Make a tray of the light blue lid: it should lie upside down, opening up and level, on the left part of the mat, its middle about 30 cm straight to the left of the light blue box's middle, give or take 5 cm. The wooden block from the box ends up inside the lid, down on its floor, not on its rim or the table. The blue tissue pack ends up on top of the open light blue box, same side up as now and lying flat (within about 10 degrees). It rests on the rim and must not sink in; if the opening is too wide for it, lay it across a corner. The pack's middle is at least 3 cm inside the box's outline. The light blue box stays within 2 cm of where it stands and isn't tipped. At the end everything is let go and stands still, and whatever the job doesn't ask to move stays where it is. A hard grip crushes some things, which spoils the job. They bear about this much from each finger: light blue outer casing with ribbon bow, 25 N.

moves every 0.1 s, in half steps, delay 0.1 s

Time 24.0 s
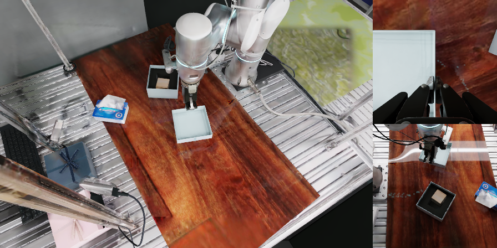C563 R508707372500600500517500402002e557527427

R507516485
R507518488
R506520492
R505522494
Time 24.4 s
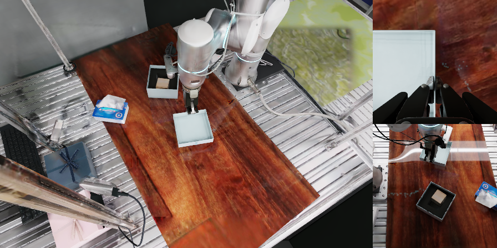C563 R509710369499600500518500402002e554528423

R504522498
R504524501
R503524500
R503522502
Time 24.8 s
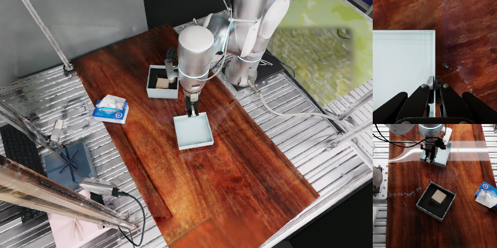C563 R509714368499600499518500402002e549529419

R502520504
R500516503
R500512503e482506496
R500508503e486504502
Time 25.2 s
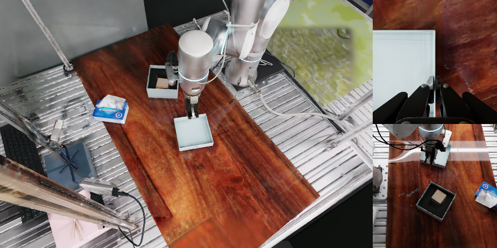C563 R509717368500600500518500402002e546531416

R502506501
R503504500
hold
R498498499500500500540
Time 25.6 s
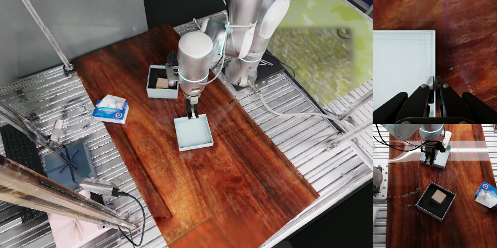C563 R509718368500600500518500402002e545531416

R498498499500500500540
R500486497500500500540
R500474497500500500540
R498466493499500502540
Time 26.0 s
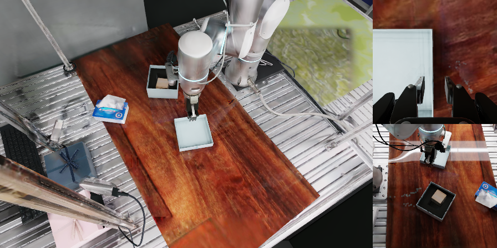C563 R510717369500600501517501402036e546530417

R497464490499500502529
R496468492499500502517
R496466489
R498466493
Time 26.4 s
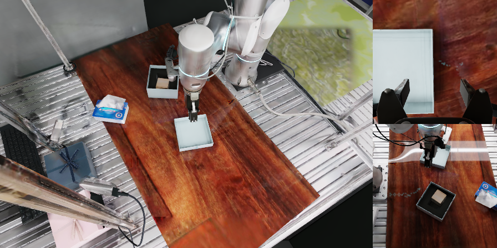C563 R510711369500600501517501401071e552528423

R496466492
R496470492
R496480492
R497490495
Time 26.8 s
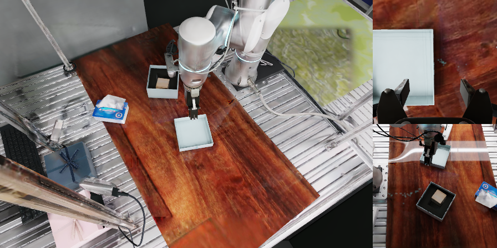C563 R510706369500600501517501401071e557527428

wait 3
R499500502500502500500e500500500
R489500507500512500500e497500500
R478500515500528500500e497500500
R467500525500540500500e496500502
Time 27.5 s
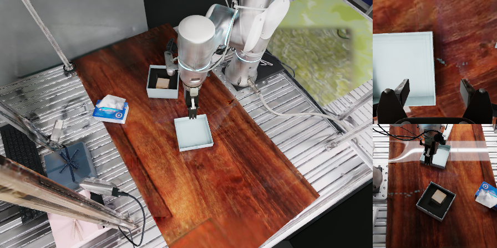C563 R508705369499600500511500401071e558527428

R457500535500552500500e493500502
R451500543501562498500e493502502
R445500551501568498500e493502502
R441498555500574500500e492502504
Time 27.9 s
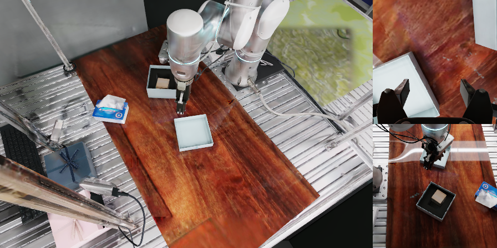C563 R500705376500600501471501404071e557527429

R440498563499578502500e493500505
R444500568500580500500e493502505
R444498571500580500500e491502505
R446498572500578500500e492502507
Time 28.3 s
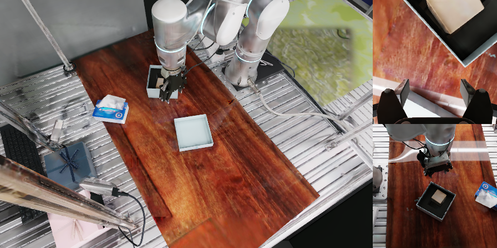C563 R490704387500600500424500435071e556527430

R451498571500576500500e492502507
R458498569500572500500e493502505
R465498564500564500500e493502505
R470498558502554501500e493502505
